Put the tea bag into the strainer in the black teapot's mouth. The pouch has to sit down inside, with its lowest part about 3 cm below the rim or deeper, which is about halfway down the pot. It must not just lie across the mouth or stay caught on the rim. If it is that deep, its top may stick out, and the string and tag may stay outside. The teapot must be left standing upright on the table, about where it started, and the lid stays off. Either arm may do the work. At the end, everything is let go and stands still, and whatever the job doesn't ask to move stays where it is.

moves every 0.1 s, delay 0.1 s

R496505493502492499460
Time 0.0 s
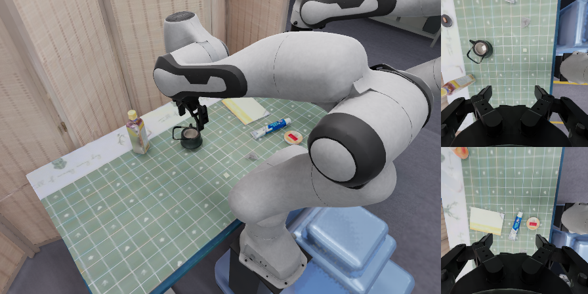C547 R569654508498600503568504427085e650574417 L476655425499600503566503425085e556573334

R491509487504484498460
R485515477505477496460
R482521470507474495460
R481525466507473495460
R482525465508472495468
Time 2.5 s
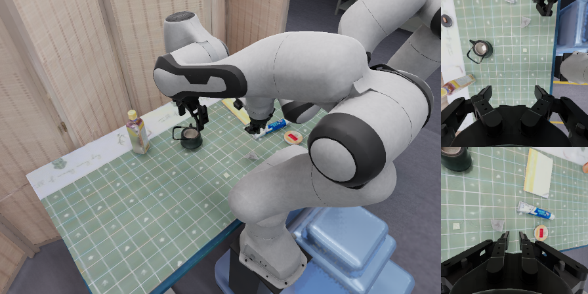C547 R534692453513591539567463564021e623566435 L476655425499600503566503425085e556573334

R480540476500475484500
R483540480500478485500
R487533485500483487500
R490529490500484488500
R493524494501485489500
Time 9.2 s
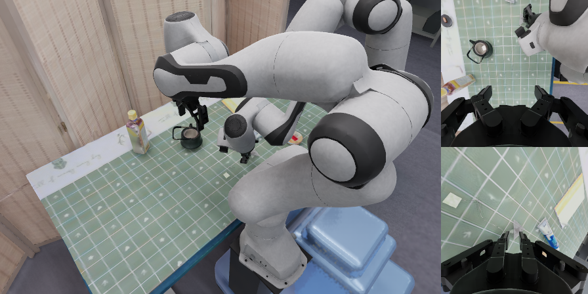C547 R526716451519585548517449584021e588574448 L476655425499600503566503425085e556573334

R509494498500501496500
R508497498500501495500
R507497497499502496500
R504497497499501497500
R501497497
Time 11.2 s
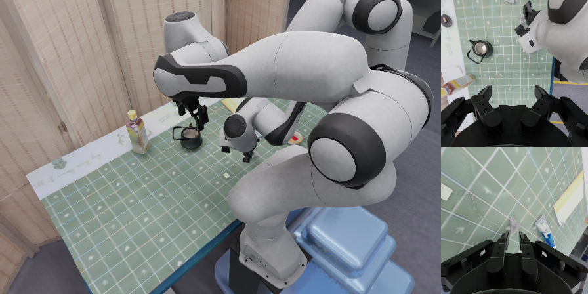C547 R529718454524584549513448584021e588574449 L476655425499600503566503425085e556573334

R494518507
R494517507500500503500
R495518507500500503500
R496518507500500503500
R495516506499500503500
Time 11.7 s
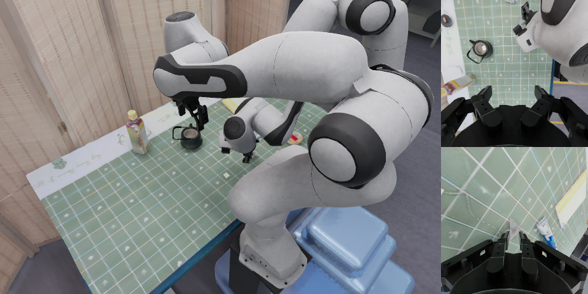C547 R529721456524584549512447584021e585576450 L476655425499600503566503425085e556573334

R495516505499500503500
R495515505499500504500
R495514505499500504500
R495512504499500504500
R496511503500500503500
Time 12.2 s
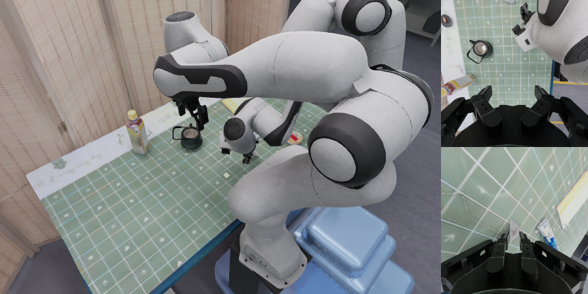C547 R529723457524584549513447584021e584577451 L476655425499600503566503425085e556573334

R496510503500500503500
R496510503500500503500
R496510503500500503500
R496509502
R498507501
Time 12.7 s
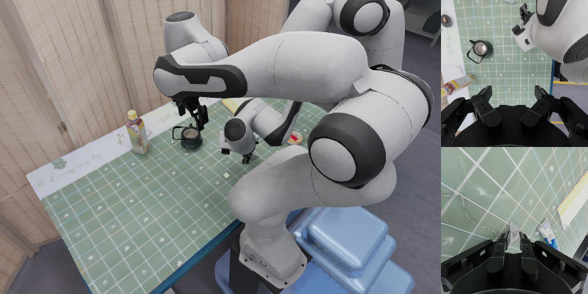C547 R529725457523584549513447584021e583577452 L476655425499600503566503425085e556573334

R498504501
hold
hold
R499498500
hold
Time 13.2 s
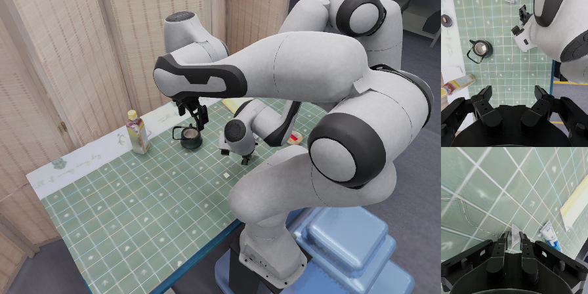C547 R528726457522585549514448584021e581578452 L476655425499600503566503425085e556573334

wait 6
R502498500
R503498500
R503499500500499500479
R503499500500499500479
R503499500500499500483
R503499500500499500492
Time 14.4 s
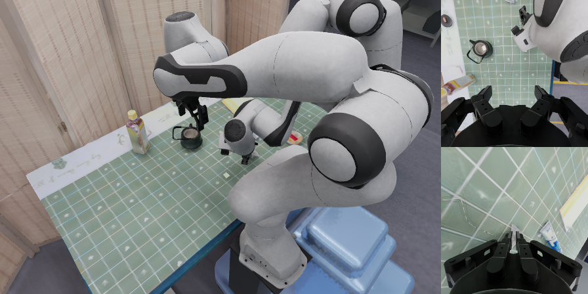C547 R528726457522585549514448584007e582578452 L476655425499600503566503425085e556573334

R503499500500499500493
R504499500500499500493
R498484501500499500493
R492469502
R482459505497496507493
R476453507495494512493
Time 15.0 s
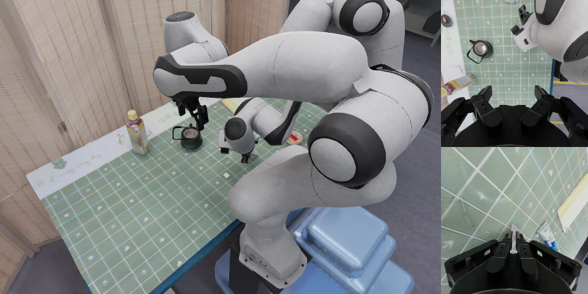C547 R526721458519585549513448585007e586576451 L476655425499600503566503425085e556573334

R470456508492491517493
R469460509491490519493
R468466511491489520493
R465470513492489520493
R475480511495492514493
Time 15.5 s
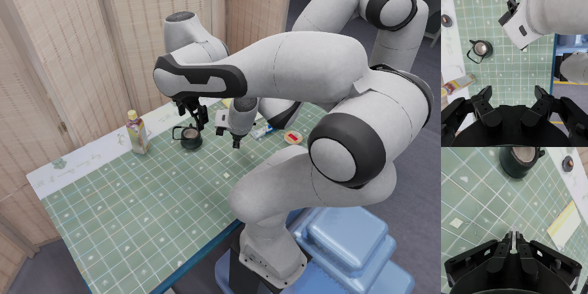C547 R511707461491591540513462591007e598570449 L476655425499600503566503425085e556573334

R473484511495492514493
R467486511494491515493
R473490509495493512493
R468490512494494514493
R461490512493493516493
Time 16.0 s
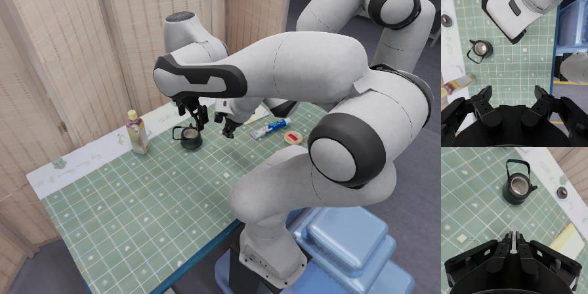C547 R502702465471590532508469595007e601569451 L476655425499600503566503425085e556573334

R465493509494495513493
R459496512493494514493
R453498512492493516493
R459500510493495513493
R458503511493496512493
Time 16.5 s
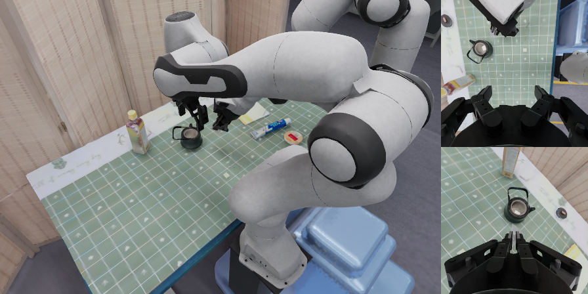C547 R491697467450584521502477597007e598570456 L476655425499600503566503425085e556573334

R462505510494497509493
R459504509494496511493
R464504508494498508493
R464503506494498509493
R463502506493497511493
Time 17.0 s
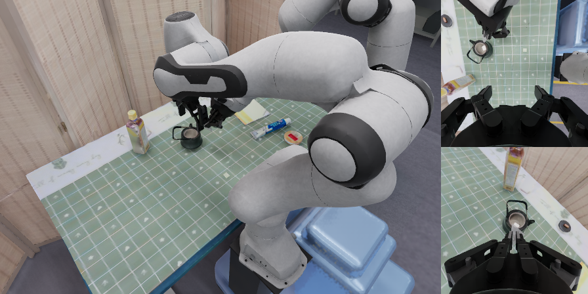C547 R484698470441579515498481598007e592575464 L476655425499600503566503425085e556573334

R462502506493496512493
R462502507492496513493
R462502508493498512493
R468502505494500510493
R470502504494500510493e500527550
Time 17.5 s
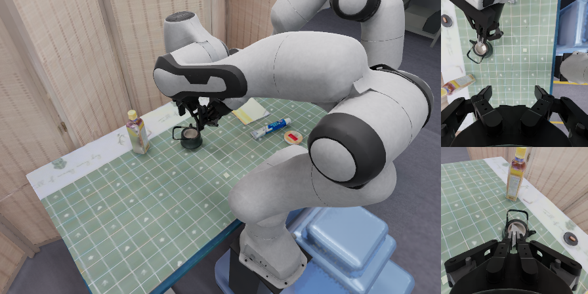C547 R478698472432573505492486599007e591580476 L476655425499600503566503425085e556573334

R472501502494499511493e504530554
R473501504494498511493
R474503507495498511493
R473503507495497512493e510546562
R474501505496498510493e509543555
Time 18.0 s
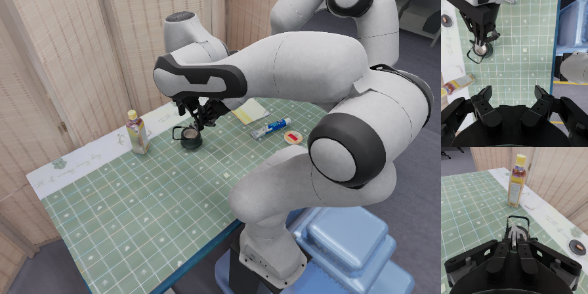C547 R474699472426567499489489599007e593586489 L476655425499600503566503425085e556573334

R477500504496500508493
R481500505497501506493
R482499504497502504493
R483498504498503504493
R484496504499503503493
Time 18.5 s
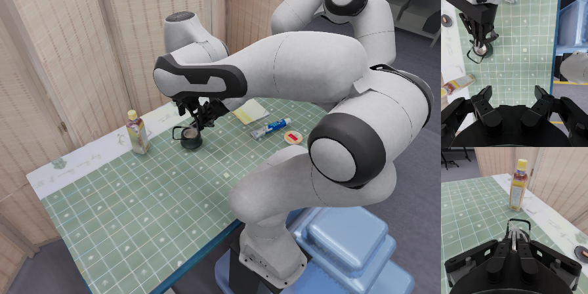C547 R471700472423564495487492599006e596594499 L476655425499600503566503425085e556573334

R487498504499503503494
R493500503
R497502501
R500502500
hold
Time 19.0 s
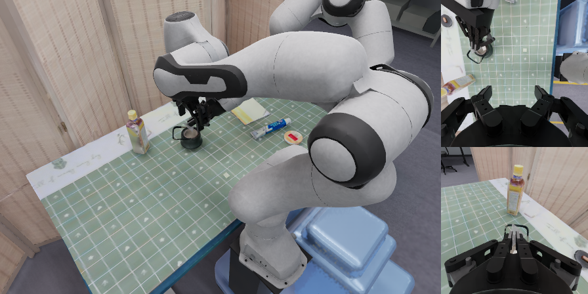C547 R468699473421561496489492599006e595596501 L476655425499600503566503425085e556573334

hold
R501499501
R501499501
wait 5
R501504502
R501508503
R501512503
R501515502e504521518
R501517501e505525522
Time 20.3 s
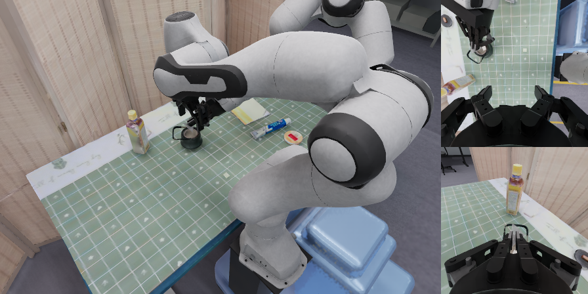C547 R468700474421561497490491599006e595598503 L476655425499600503566503425085e556573334

R502519499
R502515497
R502511495
R502506494e510522519
R502504494e511522519
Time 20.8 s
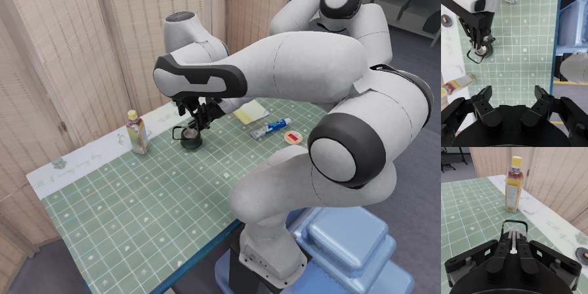C547 R468704475421562497490491599006e597603507 L476655425499600503566503425085e556573334

R504505494
R505508494
R506509493
R505508492e510521516
R504507492e510522516
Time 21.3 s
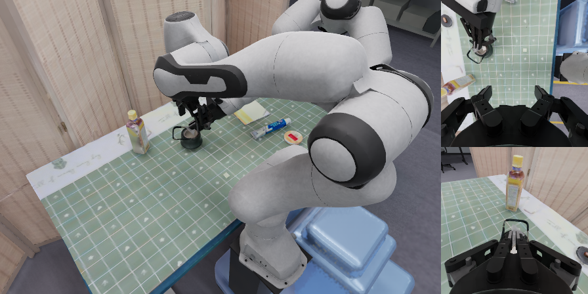C547 R469705474421562497490491599006e599607511 L476655425499600503566503425085e556573334

R504508493
R503511494
R502512495
R501511495e507524514
R501510495e507524514
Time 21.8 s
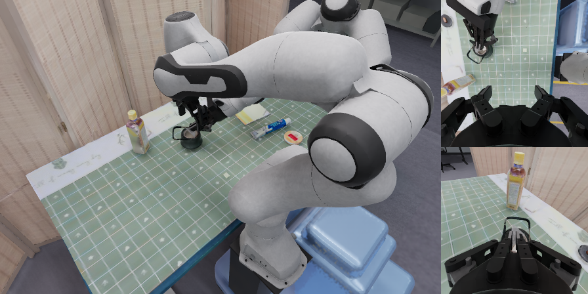C547 R470707473421562498490491599006e601611514 L476655425499600503566503425085e556573334

R501509496
R502508495
R502507495
R502506495
R502506495
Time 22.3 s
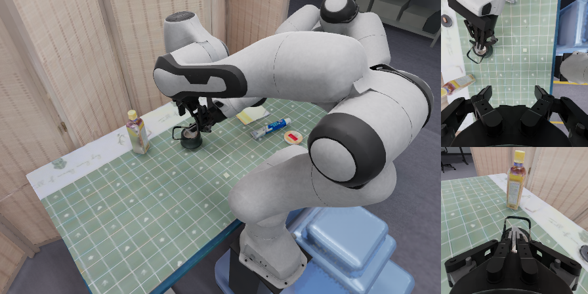C547 R469707474421561497489491599006e602615516 L476655425499600503566503425085e556573334

R502506495
R502506496
R502505497
R501503499
hold
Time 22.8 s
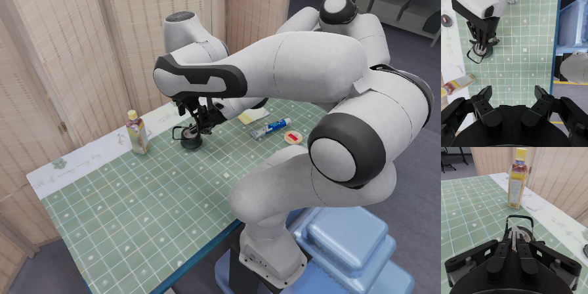C547 R470709472421561497490492599006e602617517 L476655425499600503566503425085e556573334

hold
hold
hold
hold
R500499500501499500516
R500499500501499500516
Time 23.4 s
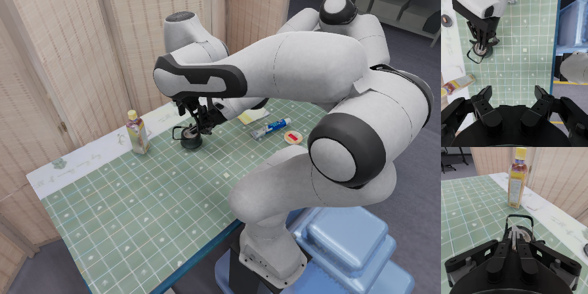C547 R470709472421561497490492599006e603617517 L476655425499600503566503425085e556573334

R500499500500500500515
R500499500500500500512
Re505506504
R500499500e506508505
R506488501
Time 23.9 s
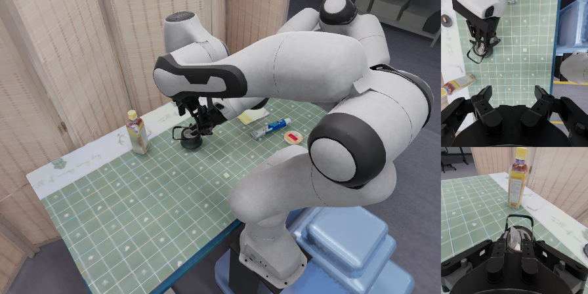C547 R470709472421562497489492599022e604617518 L476655425499600503566503425085e556573334

R510477500
R522463501
R533454502
R544451503
R552451503
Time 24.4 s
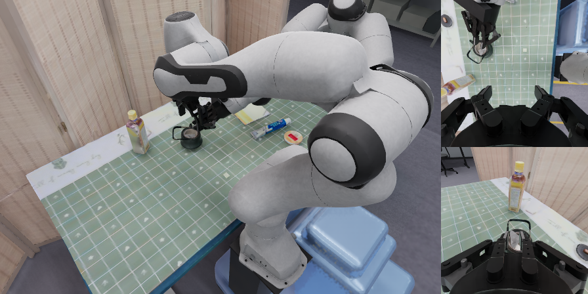C547 R475697472420560495490494599022e611612517 L476655425499600503566503425085e556573334

R541468502503500497500
R528485501503500497500
R515497500502500497500e508482489
R506500498e501492495
R502499498
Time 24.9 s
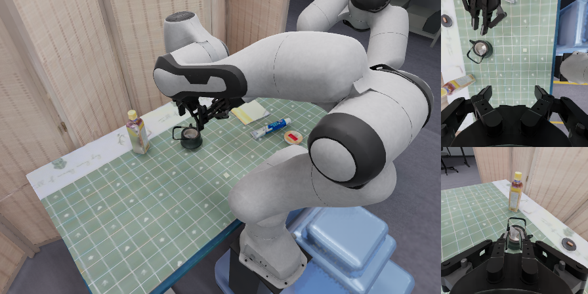C547 R485689473421562497490492599022e622601512 L476655425499600503566503425085e556573334

R501498499
R500497500
R500498500
R500498500
hold
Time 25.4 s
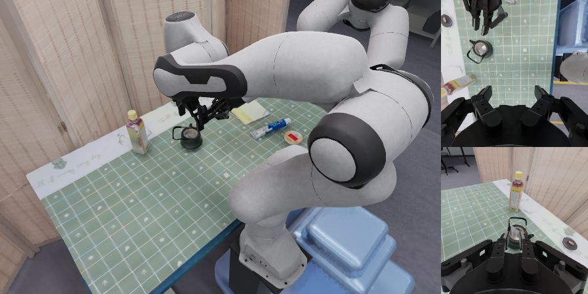C547 R485689473421562497490492599022e622601512 L476655425499600503566503425085e556573334

hold
hold
hold
hold
hold
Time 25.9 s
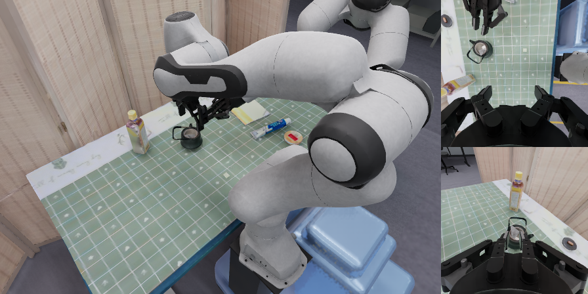C547 R486689473422562497489492599022e622600512 L476655425499600503566503425085e556573334

hold
hold
hold
hold
hold
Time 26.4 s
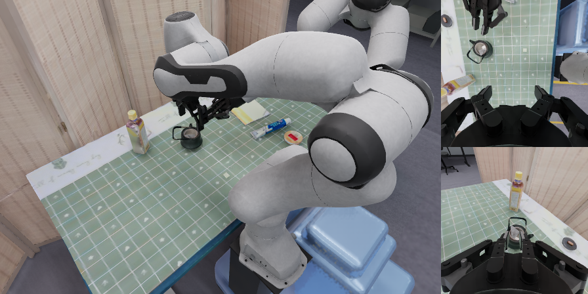C547 R486689473422562497489492599022e622600512 L476655425499600503566503425085e556573334

hold
hold
hold
hold
hold
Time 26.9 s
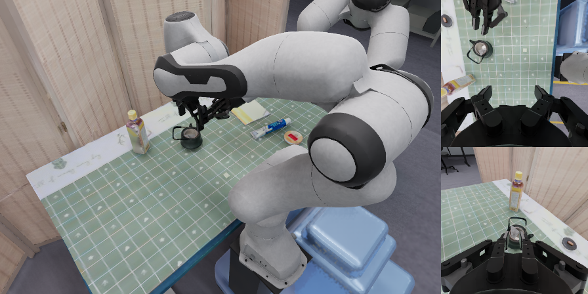C547 R486689473422562497489492599022e622600512 L476655425499600503566503425085e556573334

done
